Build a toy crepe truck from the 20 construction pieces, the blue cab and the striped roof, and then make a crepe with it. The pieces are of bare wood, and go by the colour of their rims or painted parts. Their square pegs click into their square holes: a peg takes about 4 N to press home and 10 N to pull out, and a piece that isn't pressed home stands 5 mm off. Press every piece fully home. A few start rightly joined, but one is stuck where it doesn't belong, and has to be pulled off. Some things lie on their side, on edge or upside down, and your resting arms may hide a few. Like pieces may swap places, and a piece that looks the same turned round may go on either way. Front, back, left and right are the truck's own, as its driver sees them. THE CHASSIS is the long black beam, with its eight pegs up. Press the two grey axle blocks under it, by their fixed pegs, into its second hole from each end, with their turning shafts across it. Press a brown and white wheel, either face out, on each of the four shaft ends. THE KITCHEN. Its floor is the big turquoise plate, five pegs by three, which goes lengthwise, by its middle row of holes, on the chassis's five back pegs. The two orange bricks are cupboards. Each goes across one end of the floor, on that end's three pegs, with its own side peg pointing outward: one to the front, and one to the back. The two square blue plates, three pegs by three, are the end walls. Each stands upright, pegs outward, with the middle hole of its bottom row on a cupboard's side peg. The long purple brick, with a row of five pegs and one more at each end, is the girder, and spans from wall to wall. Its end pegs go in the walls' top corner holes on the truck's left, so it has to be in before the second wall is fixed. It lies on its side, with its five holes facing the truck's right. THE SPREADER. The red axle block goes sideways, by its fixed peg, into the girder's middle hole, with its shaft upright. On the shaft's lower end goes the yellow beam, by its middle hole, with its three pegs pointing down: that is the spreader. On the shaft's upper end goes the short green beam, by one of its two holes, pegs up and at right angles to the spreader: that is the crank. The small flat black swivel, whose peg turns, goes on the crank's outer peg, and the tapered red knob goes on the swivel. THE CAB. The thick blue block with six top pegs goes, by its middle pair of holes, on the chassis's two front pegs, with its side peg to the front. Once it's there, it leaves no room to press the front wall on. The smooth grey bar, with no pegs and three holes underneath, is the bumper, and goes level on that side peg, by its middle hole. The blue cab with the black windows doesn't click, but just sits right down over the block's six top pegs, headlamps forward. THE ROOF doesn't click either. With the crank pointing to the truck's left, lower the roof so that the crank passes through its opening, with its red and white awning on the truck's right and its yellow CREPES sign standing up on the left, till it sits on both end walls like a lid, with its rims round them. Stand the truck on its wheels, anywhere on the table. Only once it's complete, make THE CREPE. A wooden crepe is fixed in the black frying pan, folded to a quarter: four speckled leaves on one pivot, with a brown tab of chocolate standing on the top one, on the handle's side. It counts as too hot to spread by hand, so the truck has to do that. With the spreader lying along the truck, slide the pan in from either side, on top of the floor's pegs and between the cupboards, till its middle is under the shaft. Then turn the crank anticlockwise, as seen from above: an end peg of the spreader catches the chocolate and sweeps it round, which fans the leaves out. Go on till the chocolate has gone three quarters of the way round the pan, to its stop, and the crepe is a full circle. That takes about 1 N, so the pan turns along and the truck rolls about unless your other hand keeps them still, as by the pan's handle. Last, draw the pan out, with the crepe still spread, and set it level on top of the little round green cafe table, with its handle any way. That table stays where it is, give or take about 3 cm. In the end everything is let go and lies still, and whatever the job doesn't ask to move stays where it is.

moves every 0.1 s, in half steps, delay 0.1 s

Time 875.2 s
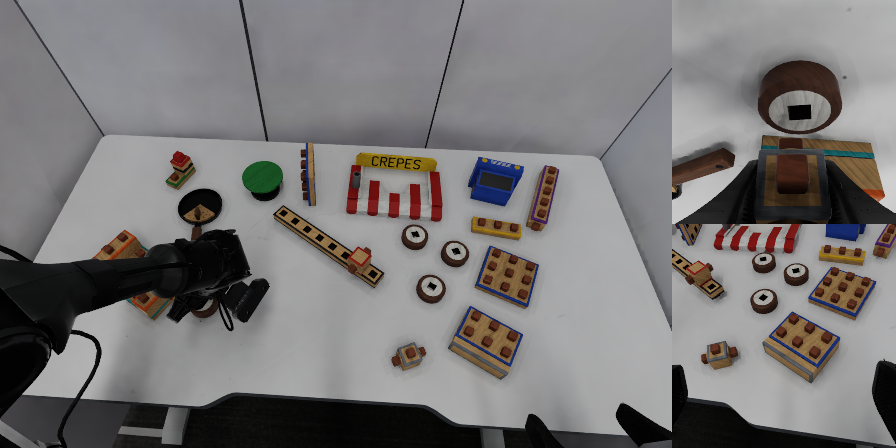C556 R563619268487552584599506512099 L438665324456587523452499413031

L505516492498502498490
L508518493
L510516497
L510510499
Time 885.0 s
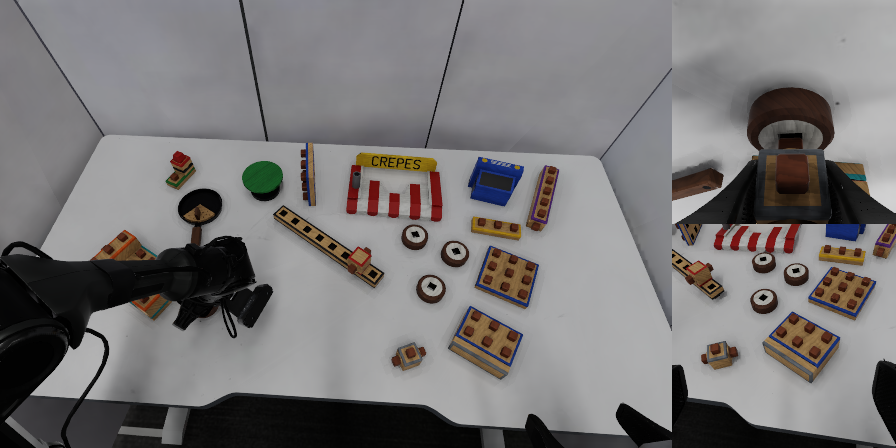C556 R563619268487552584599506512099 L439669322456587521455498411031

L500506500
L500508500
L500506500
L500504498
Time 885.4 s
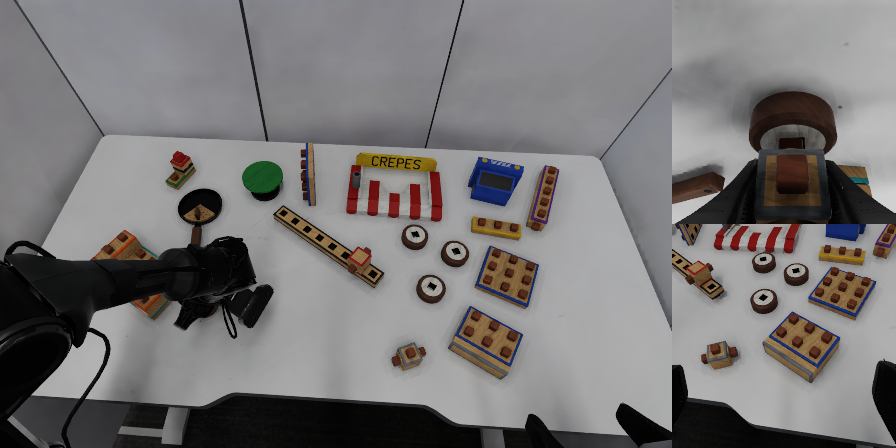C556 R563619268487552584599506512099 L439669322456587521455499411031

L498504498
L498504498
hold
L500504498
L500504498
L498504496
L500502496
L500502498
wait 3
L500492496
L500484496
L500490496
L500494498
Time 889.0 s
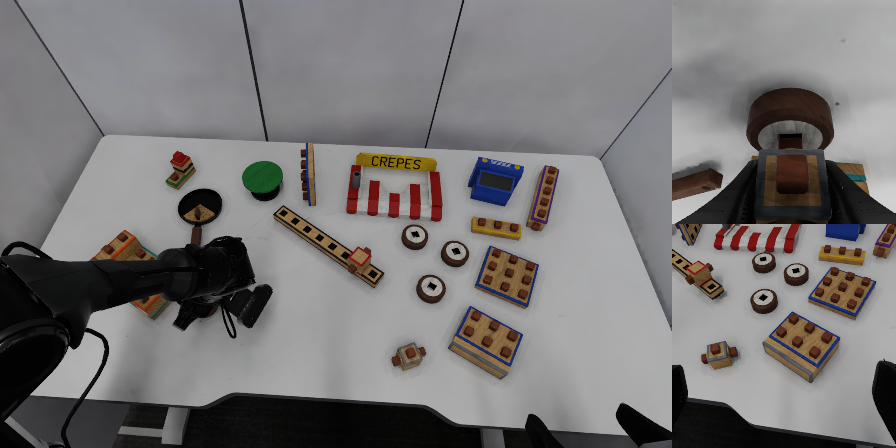C556 R563619268487552584599506512099 L439669322456587521455499411031

L498504500
L498504500
L500506500
L500510500
L500510500
L500508500
L500508500
L500508500
L500508500
L498508498
L498506498
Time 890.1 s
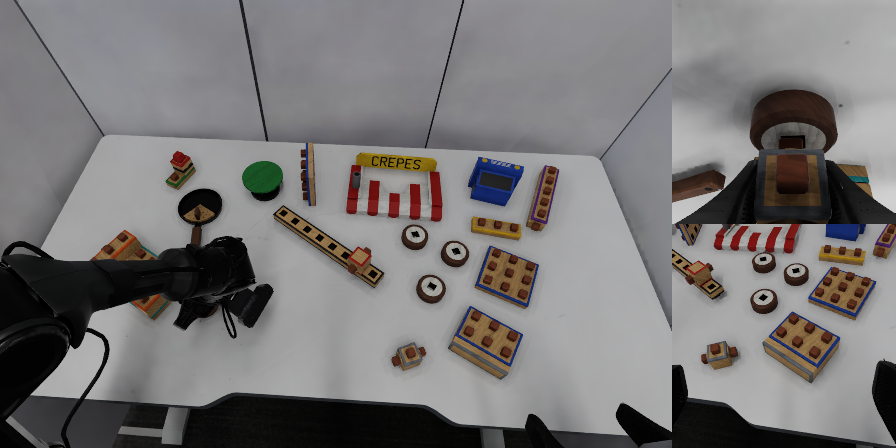C556 R563619268487552584599506512099 L439669322456587522455499411031

L498504498
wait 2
L500504498
L500506498
L500506498
L500504498
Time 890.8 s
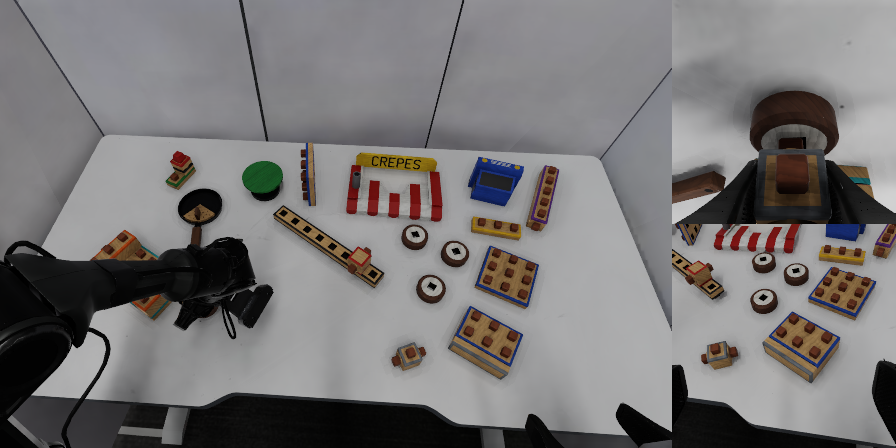C556 R563619268487552584599506512099 L439669323456587522454499411031

L500504498
L500504496
L500504498
L500504498
L500504498
L500504498
L500504498
L500504498
L500502498
L498502496
L498502496
L500502498
L500492498
L500480498
L500486498
L500492498
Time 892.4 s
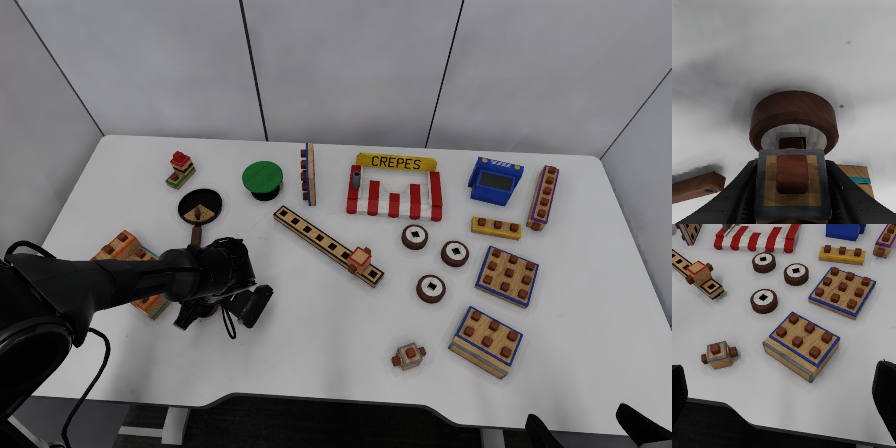C556 R563619268487552584599506512099 L439669322456587522454498411031

L500492502
L502488504
L505484508
L505482508
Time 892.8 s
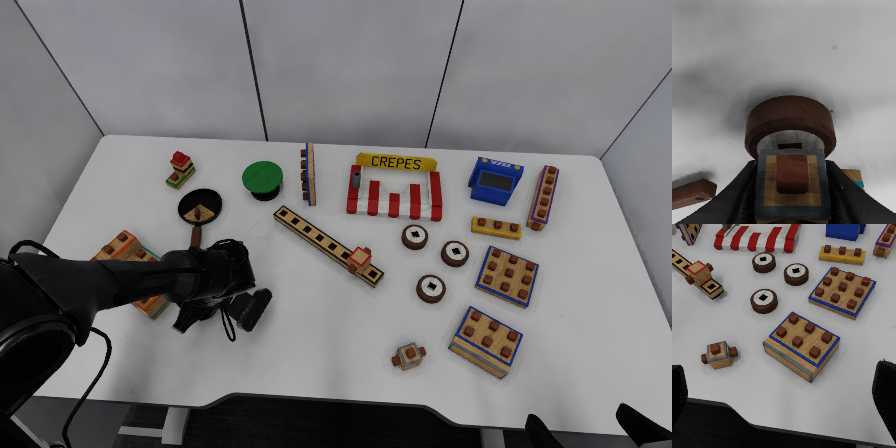C556 R563619268487552584599506512099 L438670321455587520454496411031

L505482508
L505482510
L503484508
L503484508
L503486508
L502490506
L500496502
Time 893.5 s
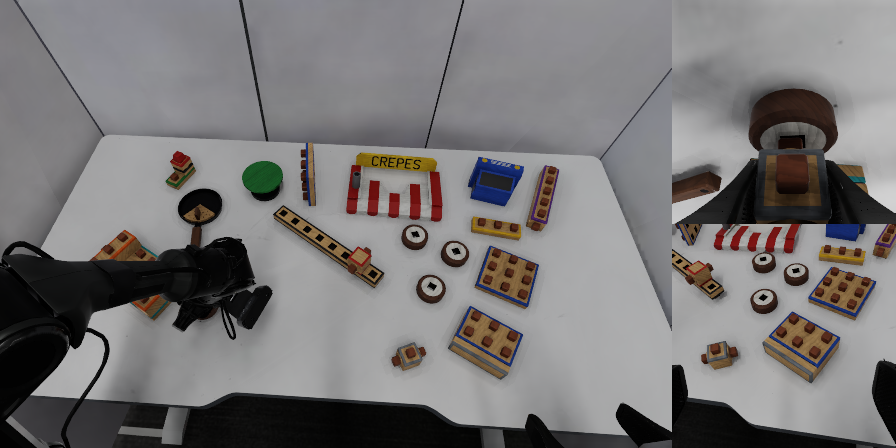C556 R563619268487552584599506512099 L439669322456587521454498411031

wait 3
L502500496
L501498492
L499500492
L499504492
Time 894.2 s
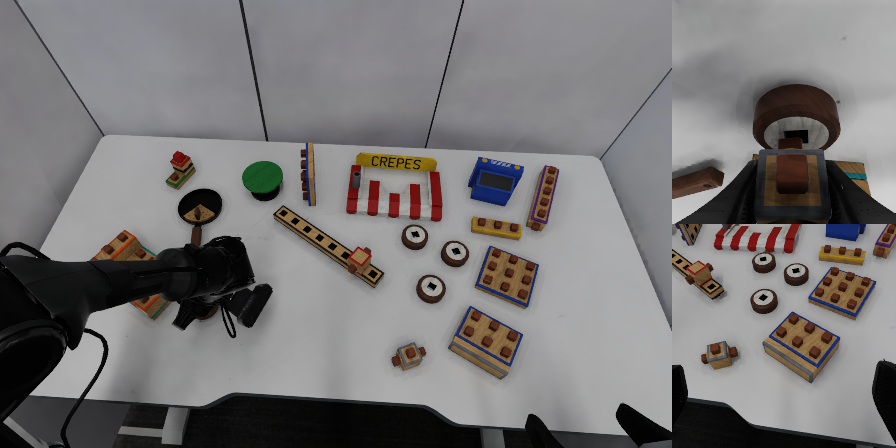C556 R563619268487552584599506512099 L439668322456587521455499411031

L499508492
L500508494
L500510494
L500512494
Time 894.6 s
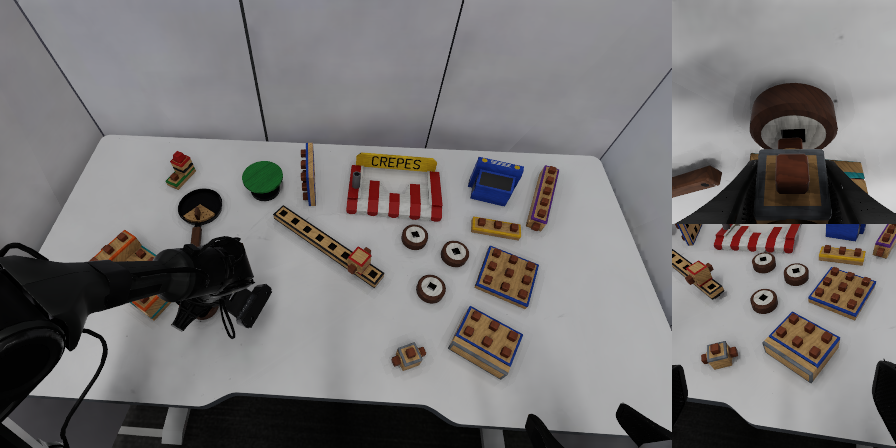C556 R563619268487552584599506512099 L438668322456587521455499411031

L502512496
L502510498
L502510498
L502510498
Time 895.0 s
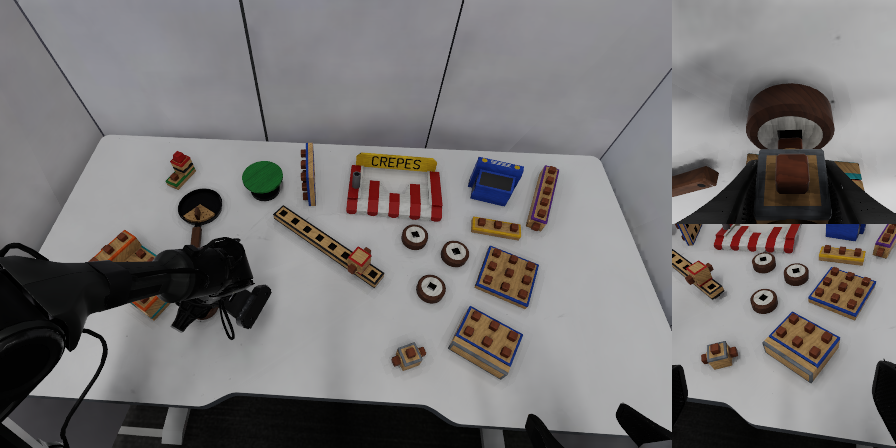C556 R563619268487552584599506512099 L438668321455587521456499410031

L502510498
L502508498
L502506498
L502504500
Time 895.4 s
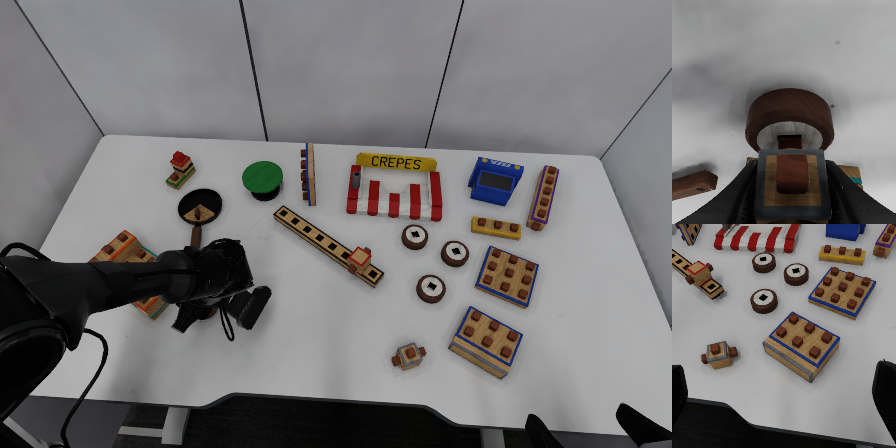C556 R563619268487552584599506512099 L438669321456587521456499410031

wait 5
L500502500
L500504500
hold
hold
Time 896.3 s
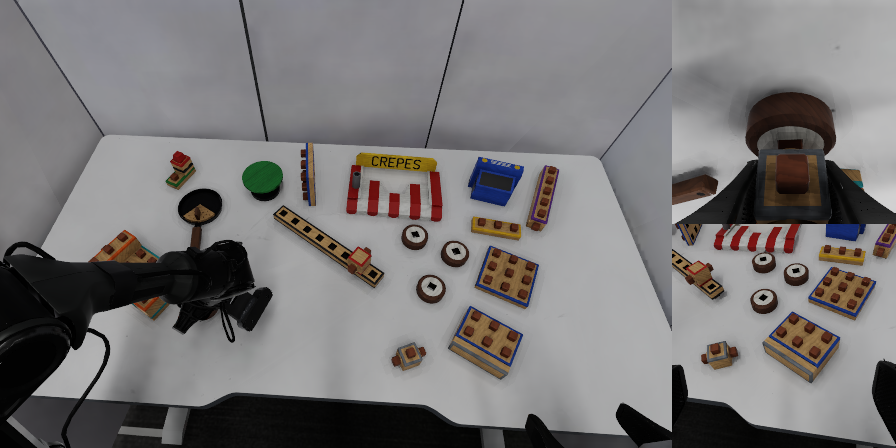C556 R563619268487552584599506512099 L439670321456587521455499411031

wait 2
L504512498500496500490
L508522495500492500490
L508520495500492498490
L510520495498494496490
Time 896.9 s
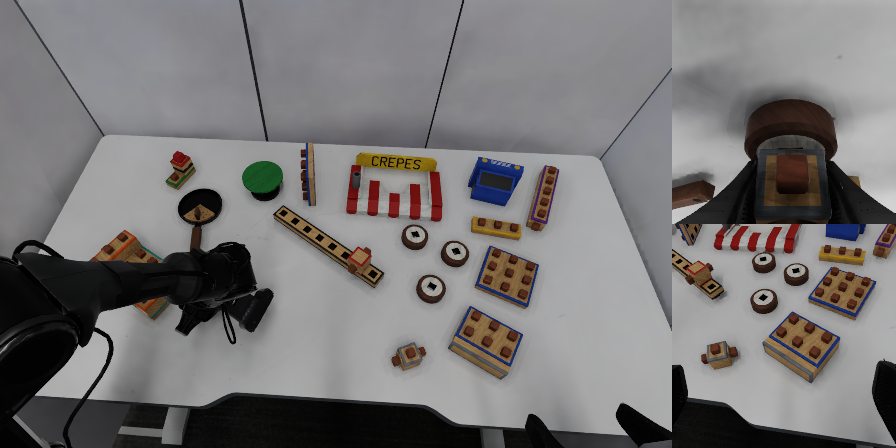C556 R563619268487552584599506512099 L439671321455587520457499410031

L514520493496496494490
L512518493498496494490
L510516493498496494490
L504506498498498498490
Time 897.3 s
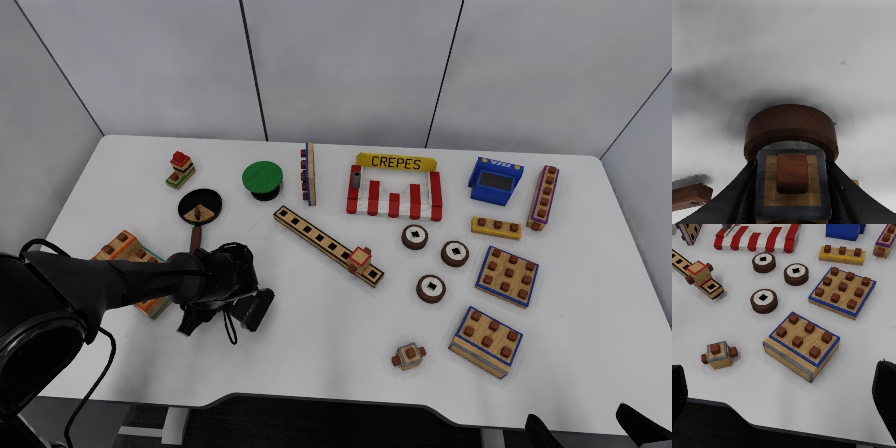C556 R563619268487552584599506512099 L439672321454587520458499409031

L498494502500500504490
L498496502
hold
hold
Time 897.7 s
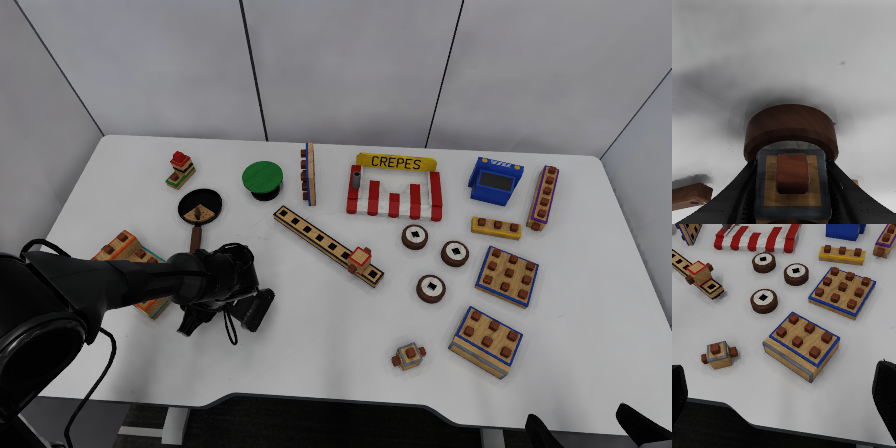C556 R563619268487552584599506512099 L439672321454586520458499409031

hold
R498492502500498498500 L502488504
R496486504500494496500 L504478506502500498490
R492476507500490494500 L509468507504502494490
R491468509502486494500 L513460509505502492490
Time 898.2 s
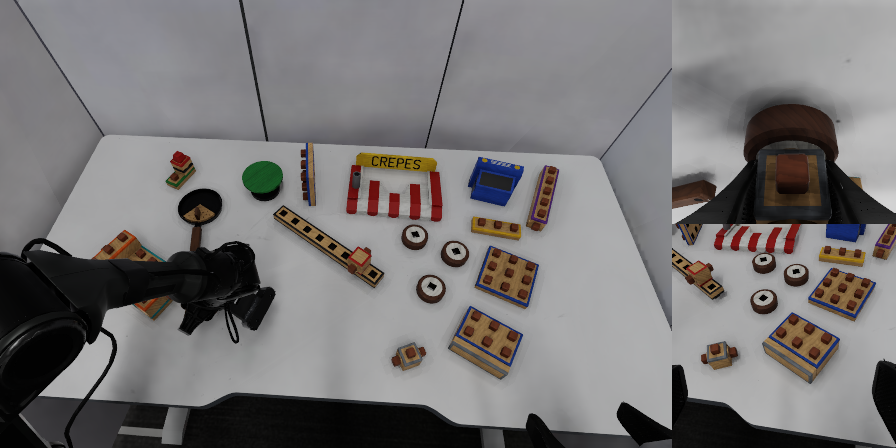C556 R563618268486553584599505513099 L439671322454586521458499409031

R487460513501482492468 L523464516509504485490
R485452517503480490468 L530472522513508481490
R482440525505476486482 L544482531516512475490
R478432532505472484500 L557488538520516466490
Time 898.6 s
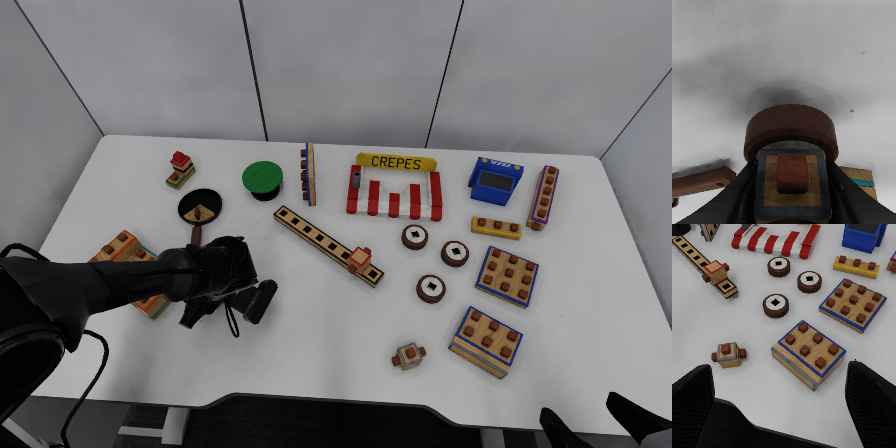C556 R560612270481554582597501522069 L443667324460588525456506410031

R471426540507468481500 L565488539521518462490
R465426547507464481500 L569484539523520460490
R471444536505472486500 L550484530518514471490
R467452539505470486500 L554480528520514468490
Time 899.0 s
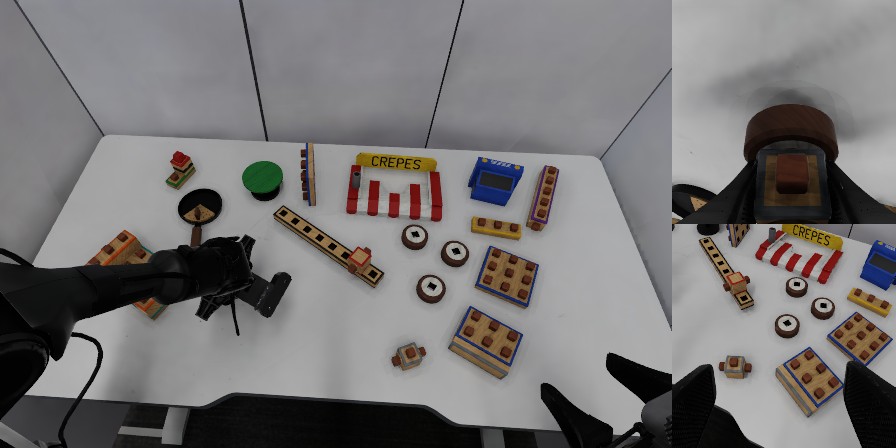C556 R556601275472555579592491539068 L454667330480591537450523417031

R463456543505466482500 L560476530519516464490
R450456552504460480500 L572468529521518458490
R446458556506458479500 L582460528523520454490
R442464558508458479500 L582454522523522454490
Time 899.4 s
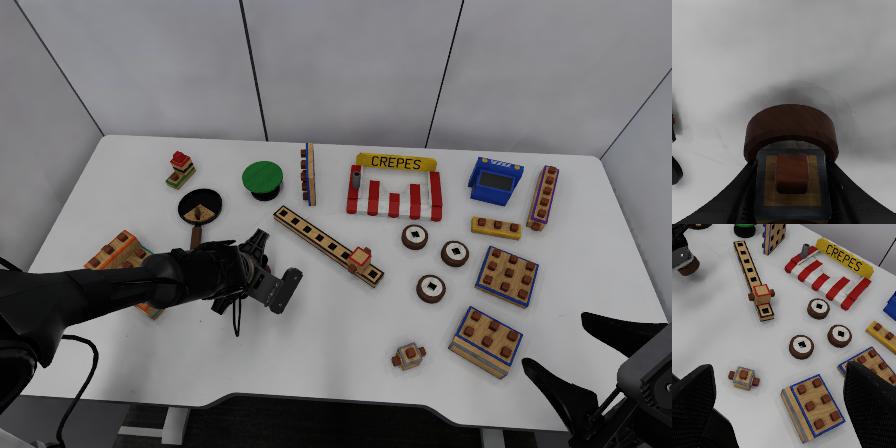C556 R549595281462557573581483556068 L464665333500589545448539424031

R438468557508458479500 L582450518521522454490
R432478555507458481500 L581444510518522452490
R428490556507458481500 L581438506518522452490
R428508552504458480500 L578432498518522452490
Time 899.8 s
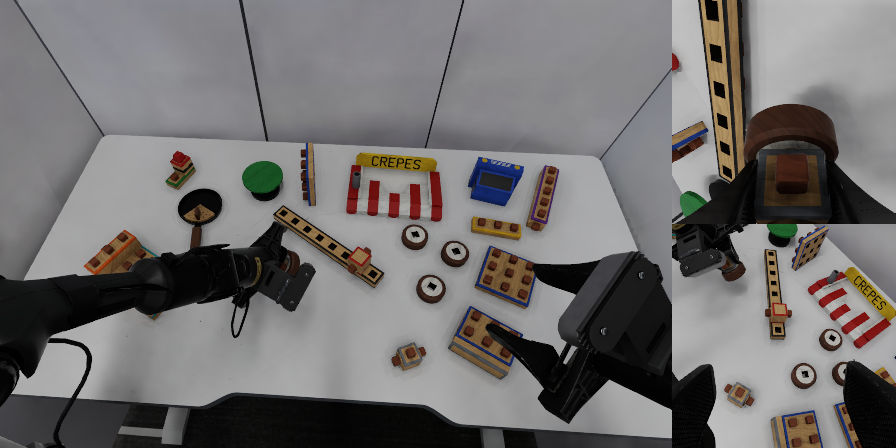C556 R539591289453561564563473573068 L478659335526582552450557435031

R425522546500458480500 L576428492516524453490
R446518530501470488500 L552444494511516465490
R450520526501474490500 L549440488511516465490
R446524526499474490500 L553434484511518463490
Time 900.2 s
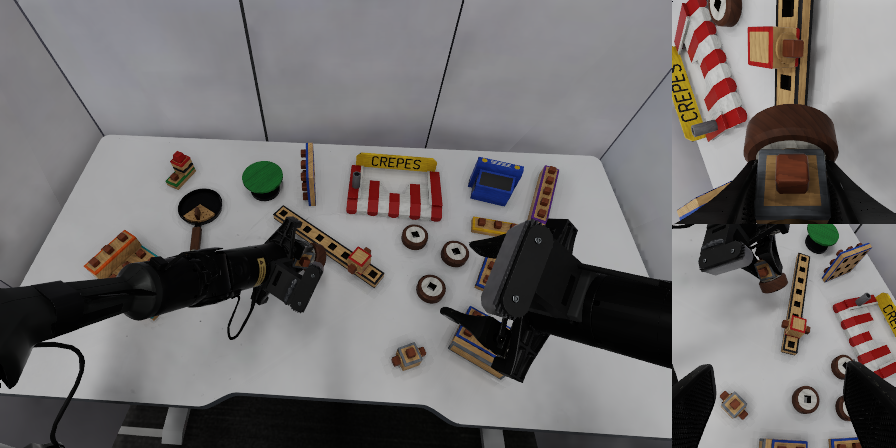C556 R528595296447567553543468584068 L490651333548571552456571445031

R457516519502480494500 L541442489510514469490
R459520519500482494500 L543434483509516465490
R459526519500484494500 L546428474509520463490
R467516515502488496500 L537436479510516467490
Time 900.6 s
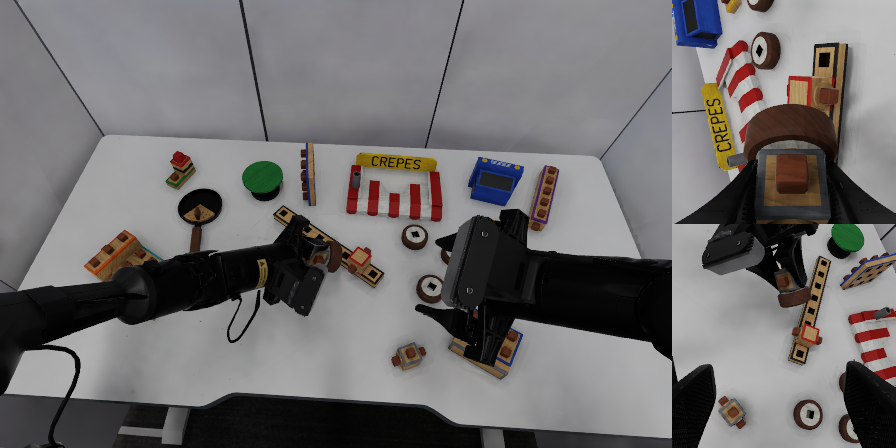C556 R522600299446571545532467589068 L497644330563561549462578451031

R471516516502492498500 L538430473509518465490
R473516516502494500500 L538424467509520463490
R479512514 L530432472508516467490
R481514511502496500500 L530428466505520465490
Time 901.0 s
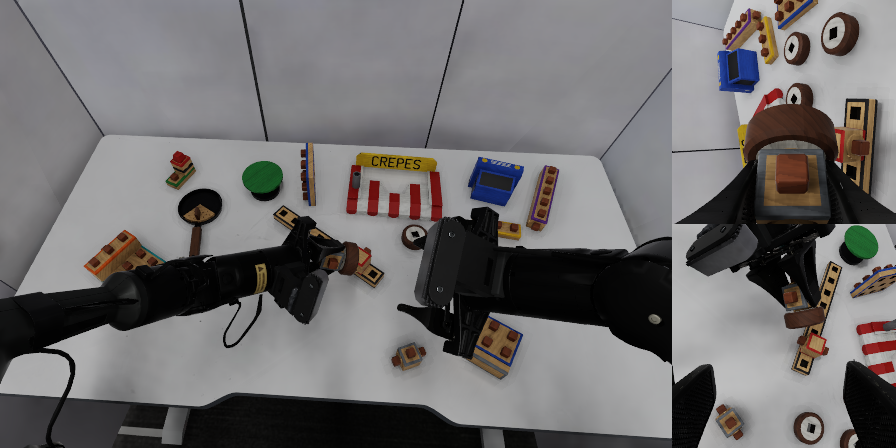C556 R517603300445572543526467590068 L504636325577548543470585457031

R481516511500496500500 L527422458505522464490
R485516509 L521430464506518469490
R490512505 L519428460506520467490
R494508502 L517430461504520470490
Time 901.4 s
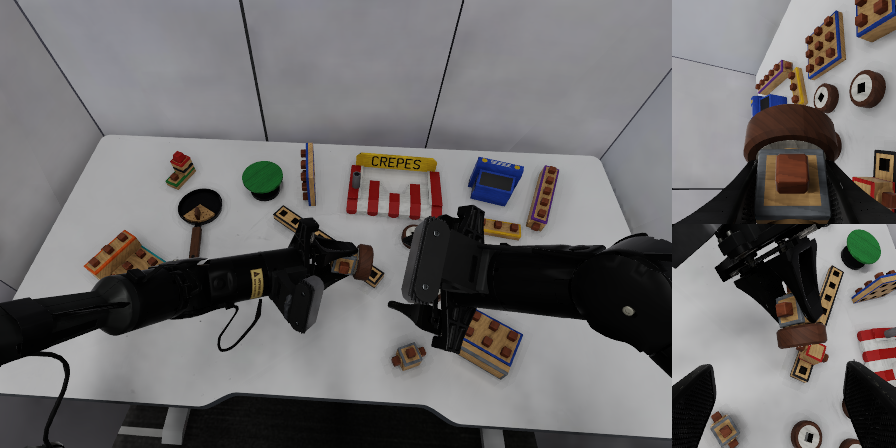C556 R515605302444572542525466591068 L509628318587535534479590461031

R494506502 L513436463504516472490
R494506500 L509440465502514474490
R496504500 L506446469502512478490
R496504500 L504448474502512480490
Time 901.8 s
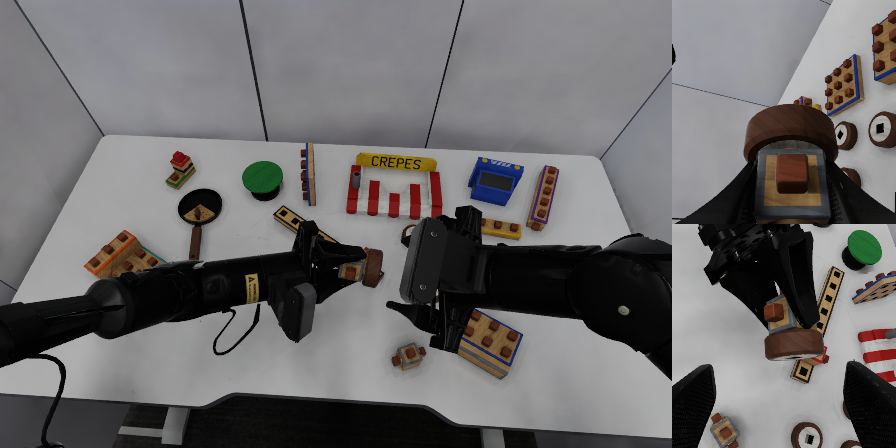C556 R515605302444572542525466591068 L511621312593525526485592463031

L500452478503510482490
L499458480503508484490
L499460482503506484490
L497464486503504486490
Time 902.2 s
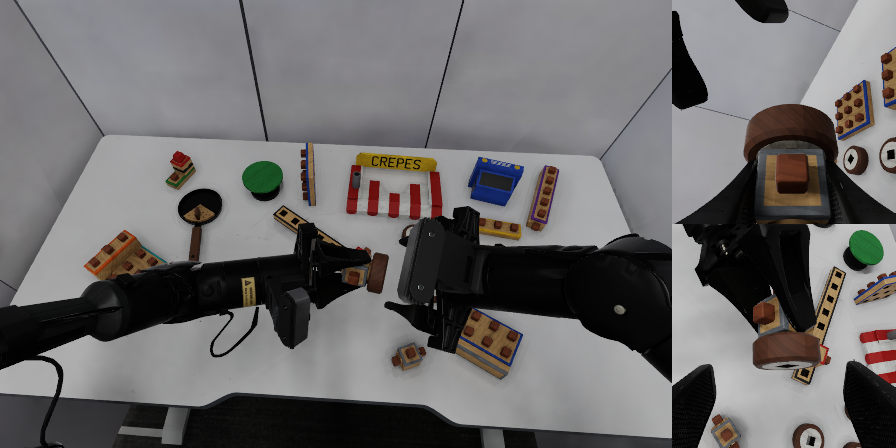C556 R514606302444572542525466591068 L512617308596519521489593464031

L497464488503504486490
L497462488503506486490
L497462488503504486490
L495468492501504490490
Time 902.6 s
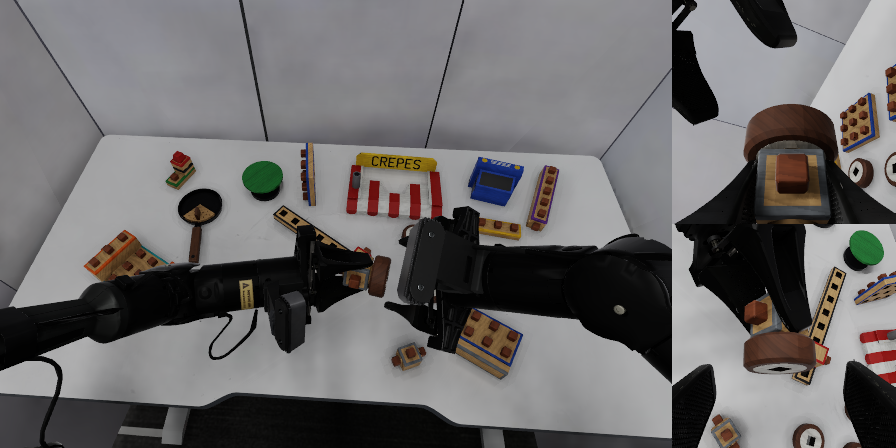C556 R514606302444572542525466591068 L513615306597516518491593465031

L496472496501502492490
L494474498501500492490
L496474500503500492490
L496472500503498492490
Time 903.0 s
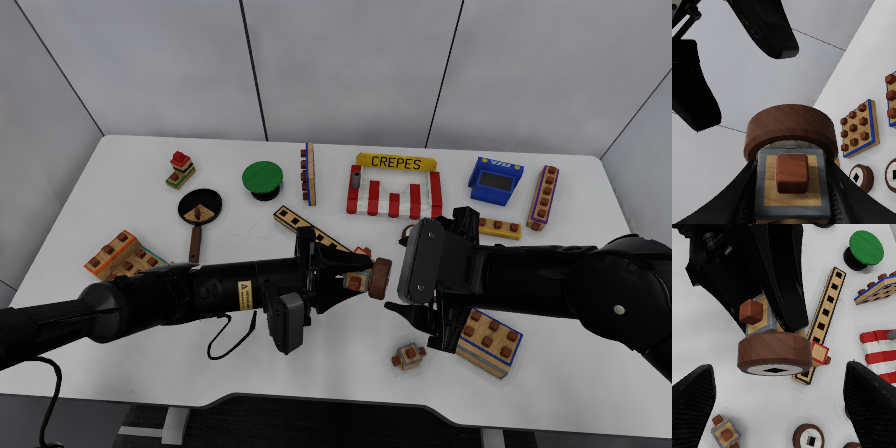C556 R514606302444572542525466591068 L513615305598515516492593464031

L496474500503498492490
L496478500502498494490
L496486502
L498494502
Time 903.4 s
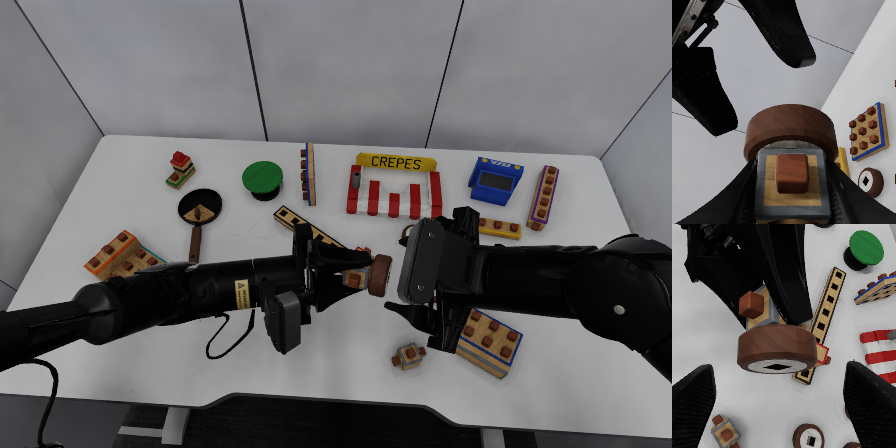C556 R514606302444572542525466591068 L513612305598512516494594466031

hold
hold
hold
hold
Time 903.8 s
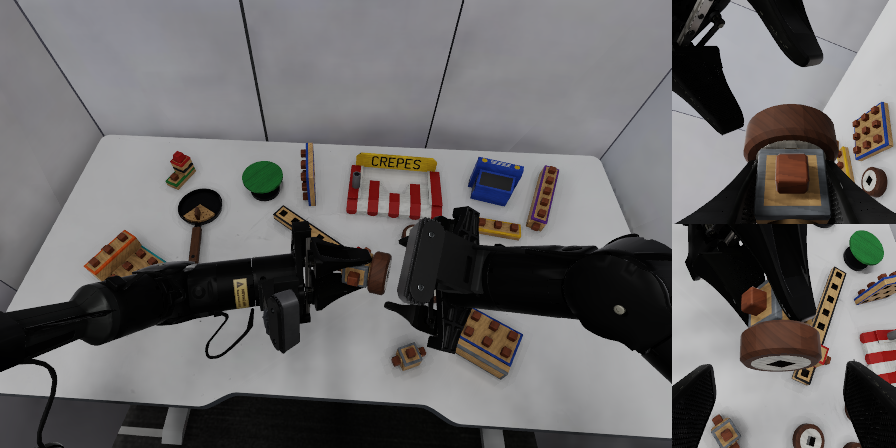C556 R514606302444572542525466591068 L512611306598512517495594466031

R496504504512498495500
R492506507521496492500
R487514511520496495500
R487514515514498497500
R487512515506500500500
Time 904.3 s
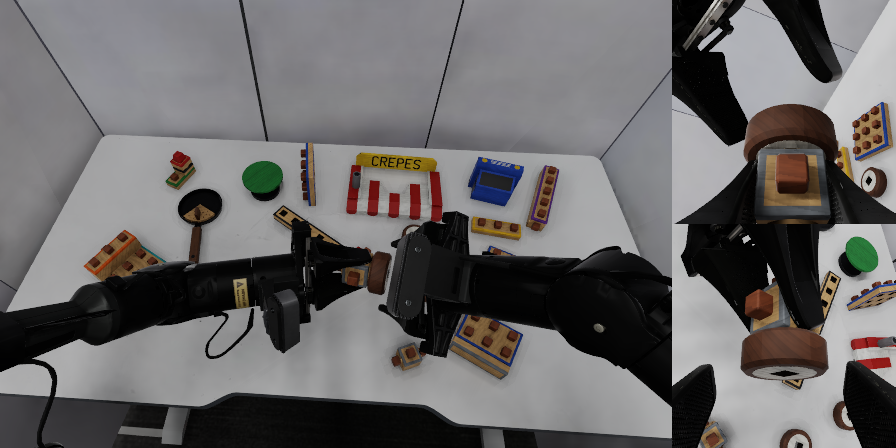C556 R512608303445570545521459589068 L512611306598512517495594465031

R489512515
R491514513
R493512511
R493512511
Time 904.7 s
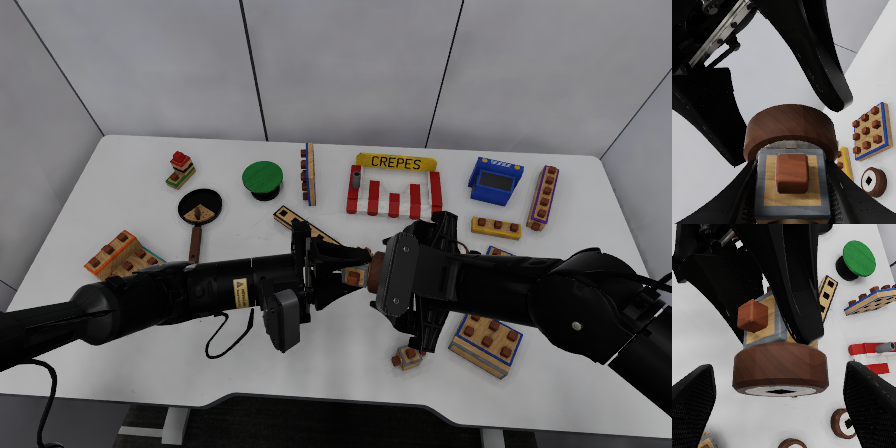C556 R510610305444569546521458588068 L512611306598512517495594465031

R493512511
R495510508
R498506506502500500460
R500502504502500500460
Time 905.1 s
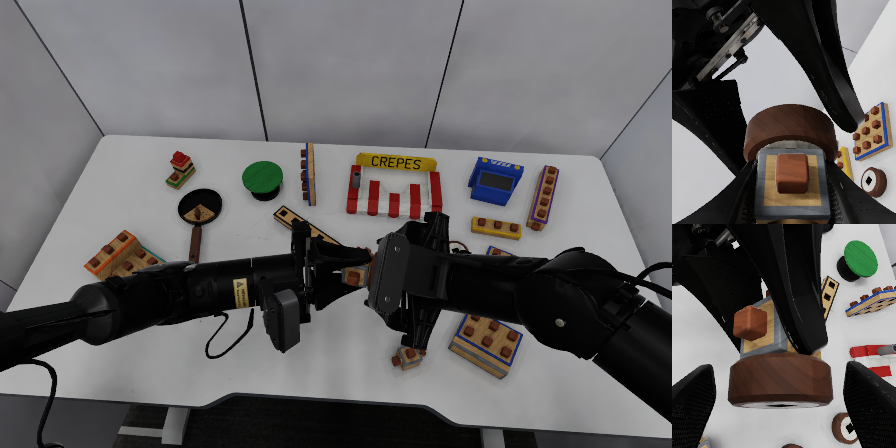C556 R509612306445569546521458588061 L512611306598512517495594465031

R502500504502500500460
R500500502500502500460
R500500502500500500460
R500500502500500500460
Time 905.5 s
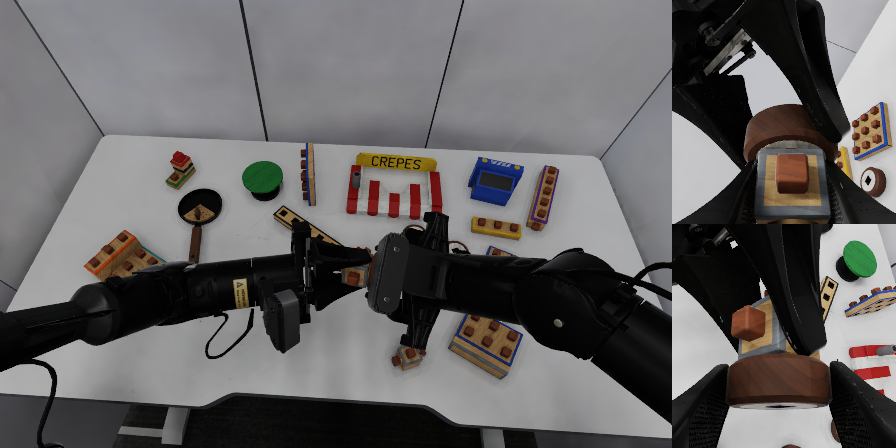C556 R509612306445569546521457588051 L512611306598512517495594465031

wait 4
L500500500502500500517
L500500500502500500517
L500500500502500500514
hold
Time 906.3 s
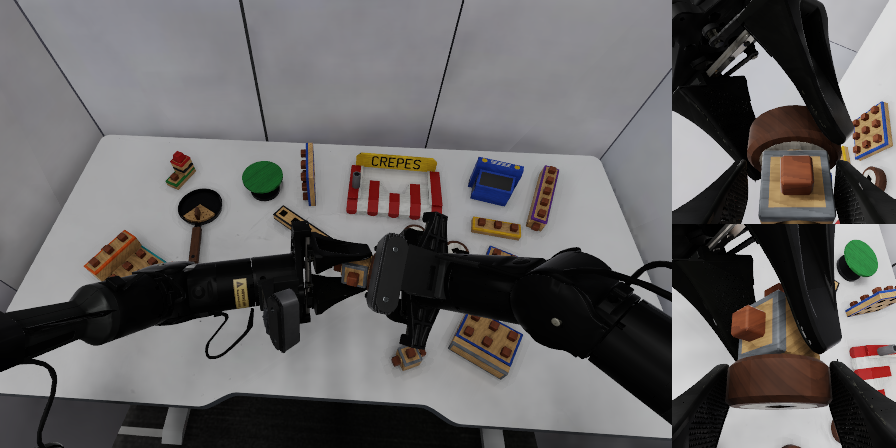C556 R509612306445569546520458588051 L512611306598512517495594465046

hold
hold
L490498499
L480496496
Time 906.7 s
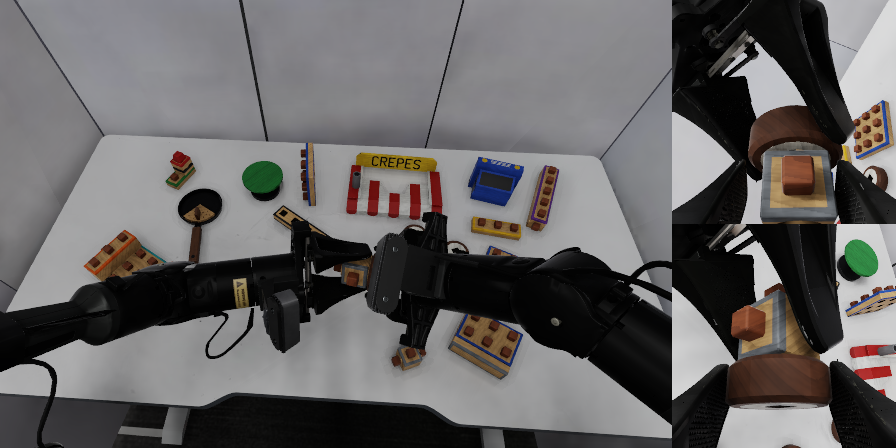C556 R509612306445569546520458588051 L512611306598511518495594466046

R502500502502500498490 L467494494
R502504506504498494490 L461496491
R505508512503496490490 L449496490498500500500
R507510516505494486490 L439496491
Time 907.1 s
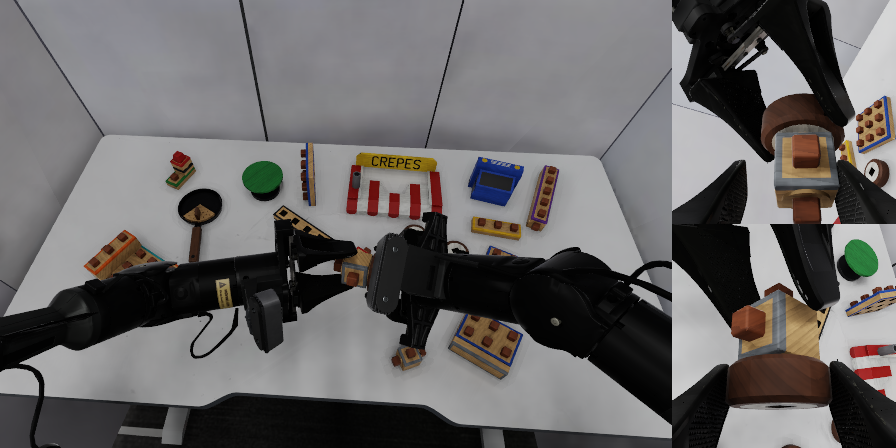C556 R509613306445570546520457588051 L507609306598511519496594467046

R512514521504492480490 L435494515496486500500
R516520523506490475490 L439492537494476502500
R520524531506488471490 L444492558492466503500
R525528536506486467490 L447494572490458505500
